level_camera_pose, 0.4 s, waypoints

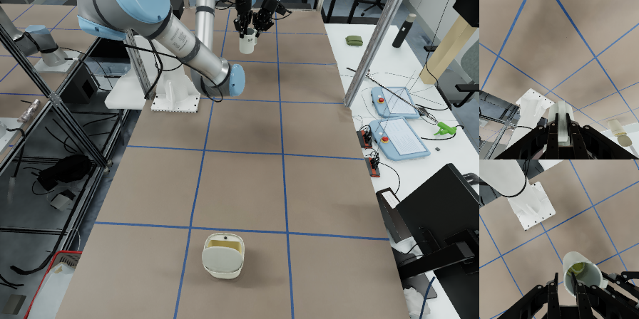R 19 614 1197, 1 100 0, 52 0 85, 30. L 87 653 1270, -43 82 -38, 66 0 -75, 19. Camera 988, 0 81 58, 100 0 0
R505654549501600500552500585030 L522663567457582462566500425019

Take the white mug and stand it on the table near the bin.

R505657549500600500552500585025 L522663567457582462566500425000
